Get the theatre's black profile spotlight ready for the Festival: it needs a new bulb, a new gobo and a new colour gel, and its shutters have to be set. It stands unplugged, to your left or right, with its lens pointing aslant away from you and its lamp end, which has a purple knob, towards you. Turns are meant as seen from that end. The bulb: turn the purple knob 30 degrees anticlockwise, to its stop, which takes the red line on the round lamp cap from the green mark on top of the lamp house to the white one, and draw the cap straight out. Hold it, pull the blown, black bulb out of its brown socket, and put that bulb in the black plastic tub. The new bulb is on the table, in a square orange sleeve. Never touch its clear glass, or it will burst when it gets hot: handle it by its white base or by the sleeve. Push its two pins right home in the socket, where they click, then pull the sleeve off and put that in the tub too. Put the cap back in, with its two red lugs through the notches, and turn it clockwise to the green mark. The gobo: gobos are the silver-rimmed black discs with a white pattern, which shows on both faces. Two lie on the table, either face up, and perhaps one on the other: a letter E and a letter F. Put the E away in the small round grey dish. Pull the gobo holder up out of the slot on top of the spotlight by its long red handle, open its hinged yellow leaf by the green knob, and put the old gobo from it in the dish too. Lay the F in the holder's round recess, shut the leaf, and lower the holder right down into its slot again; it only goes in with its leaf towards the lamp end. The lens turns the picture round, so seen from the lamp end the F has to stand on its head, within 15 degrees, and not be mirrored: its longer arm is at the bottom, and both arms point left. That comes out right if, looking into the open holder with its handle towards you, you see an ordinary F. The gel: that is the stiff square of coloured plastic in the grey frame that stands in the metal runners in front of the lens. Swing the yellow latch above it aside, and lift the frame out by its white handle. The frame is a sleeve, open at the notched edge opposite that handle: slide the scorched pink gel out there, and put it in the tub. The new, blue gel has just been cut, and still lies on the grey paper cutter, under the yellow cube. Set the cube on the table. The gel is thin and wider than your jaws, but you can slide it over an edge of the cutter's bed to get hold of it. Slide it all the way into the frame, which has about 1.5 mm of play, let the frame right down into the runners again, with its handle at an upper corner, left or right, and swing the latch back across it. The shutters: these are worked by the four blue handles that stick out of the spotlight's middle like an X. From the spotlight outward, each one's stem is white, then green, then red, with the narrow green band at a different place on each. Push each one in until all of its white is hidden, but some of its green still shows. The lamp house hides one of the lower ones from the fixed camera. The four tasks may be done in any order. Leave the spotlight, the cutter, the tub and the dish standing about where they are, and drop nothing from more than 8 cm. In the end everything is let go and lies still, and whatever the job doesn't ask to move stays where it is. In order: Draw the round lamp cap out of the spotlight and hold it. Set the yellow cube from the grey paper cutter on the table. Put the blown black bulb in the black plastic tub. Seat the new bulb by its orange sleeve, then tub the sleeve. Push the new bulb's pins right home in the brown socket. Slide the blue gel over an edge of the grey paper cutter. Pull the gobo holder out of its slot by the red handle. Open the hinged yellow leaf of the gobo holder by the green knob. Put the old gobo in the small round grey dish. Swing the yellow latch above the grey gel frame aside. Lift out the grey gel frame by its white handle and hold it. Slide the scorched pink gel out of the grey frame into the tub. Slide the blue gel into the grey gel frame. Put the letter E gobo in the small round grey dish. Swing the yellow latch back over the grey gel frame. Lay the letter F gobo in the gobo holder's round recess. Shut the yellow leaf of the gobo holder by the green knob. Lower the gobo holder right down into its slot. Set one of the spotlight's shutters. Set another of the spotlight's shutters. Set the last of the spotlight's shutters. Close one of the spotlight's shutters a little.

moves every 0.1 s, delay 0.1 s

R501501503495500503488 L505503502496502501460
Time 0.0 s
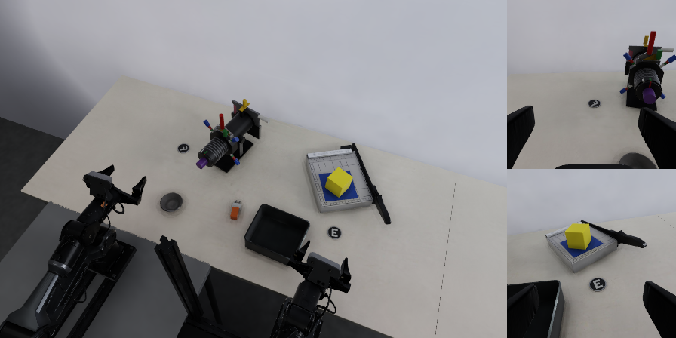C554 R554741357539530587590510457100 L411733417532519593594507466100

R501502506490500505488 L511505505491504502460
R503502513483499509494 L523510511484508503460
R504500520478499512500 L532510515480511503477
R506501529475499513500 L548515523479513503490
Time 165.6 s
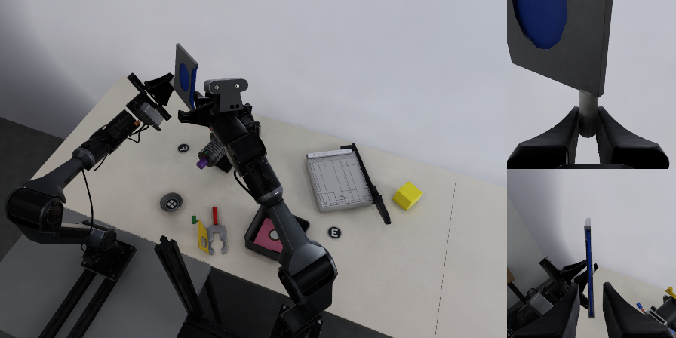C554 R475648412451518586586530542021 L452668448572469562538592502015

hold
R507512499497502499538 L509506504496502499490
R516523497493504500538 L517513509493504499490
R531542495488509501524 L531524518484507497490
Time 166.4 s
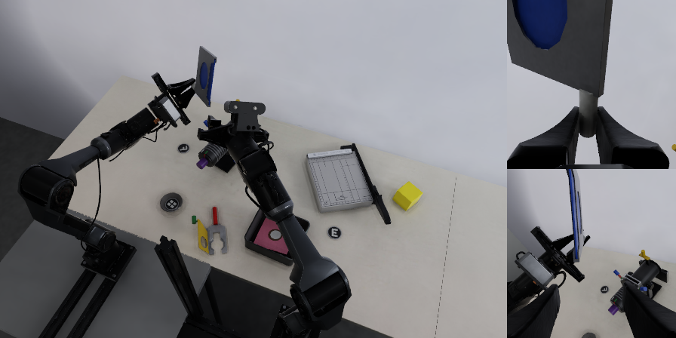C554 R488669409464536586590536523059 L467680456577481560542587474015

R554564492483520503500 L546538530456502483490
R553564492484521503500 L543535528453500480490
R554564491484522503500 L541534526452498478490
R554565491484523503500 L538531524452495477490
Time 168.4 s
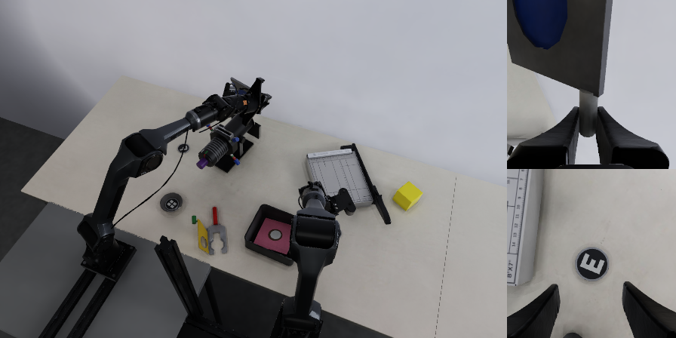C554 R565771391535593509527500404059 L517724486562546563529411536015

R504500503 L502513497491500506490
R503501501 L501513497492501508490
R503501501 L500512497494502508490
R503501500 L499507497497503506490
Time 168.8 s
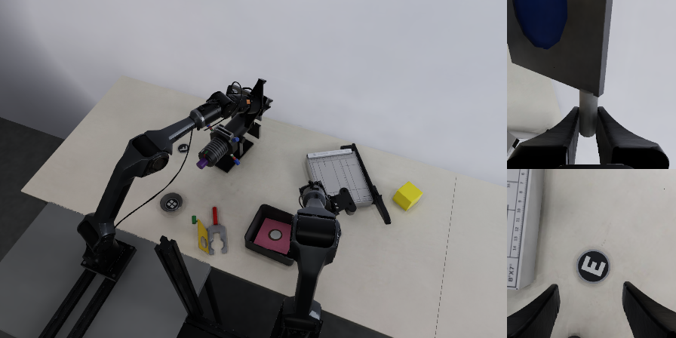C554 R566771391536593509526500403059 L518729485559555559530417547015

R502501500 L499501497500503504490
L499497498501502502490
L499495498502502502490
L499495498502502502490
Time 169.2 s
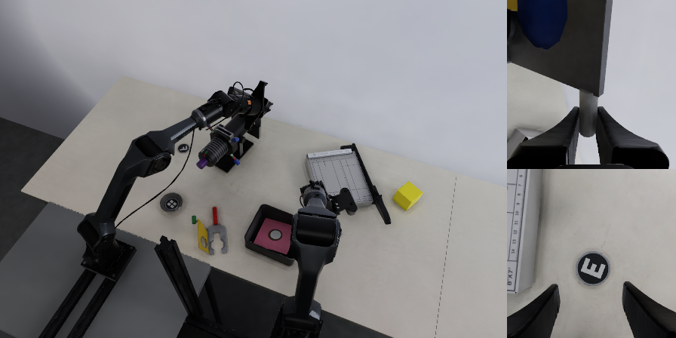C554 R566771391536593509525500403059 L518731485558558557532419550015

L499495499502502502490
L499495499
L500495499
L500496499
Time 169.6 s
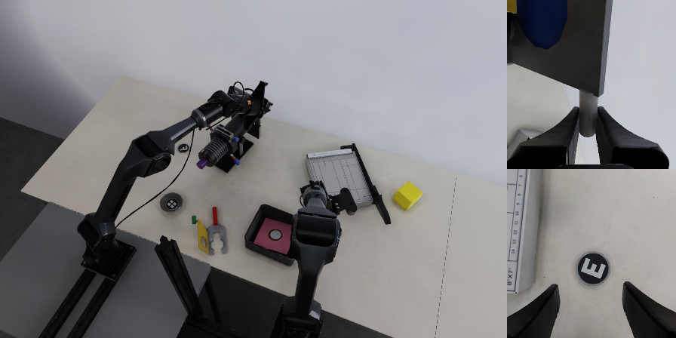C554 R566771392536593509525500403059 L518731485558559556534420549015

L500496500
L500496500
L500497500
L500497500
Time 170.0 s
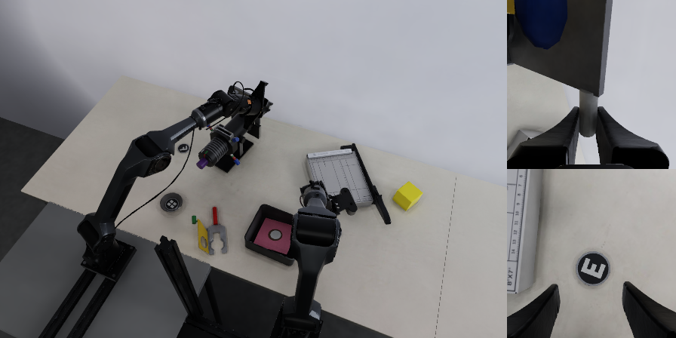C554 R566771392536593509525500403059 L518731485558559556535419548015

hold
hold
hold
hold
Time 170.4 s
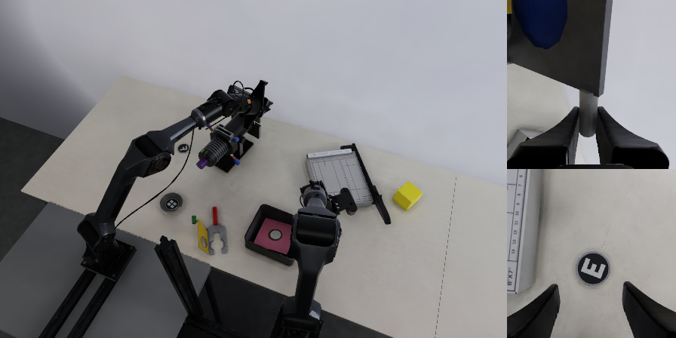C554 R566771392536593509525500403059 L518730485558558557535419548015

hold
R503507500 L499502499
R507514500 L499504498
R511524501 L498506498
R513531503 L498508498
R511529503 L499506499
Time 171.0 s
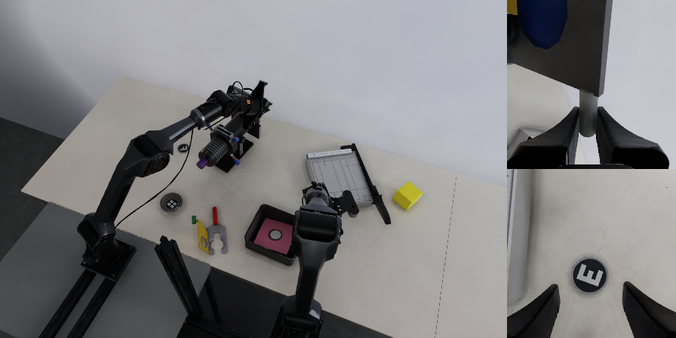C554 R569776391536593507523499403059 L517731484558559556535419548015

R508524502 L500504500
R505517501 L500502501
R503513500
R500508500 L500502501
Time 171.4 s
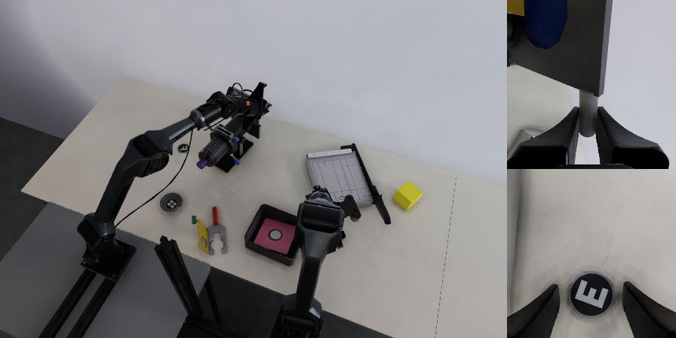C554 R572783392536593508523499403059 L517732484558559556535420548015

R499504500 L500502501
R498503499 L500502501
R498503499
R498503499
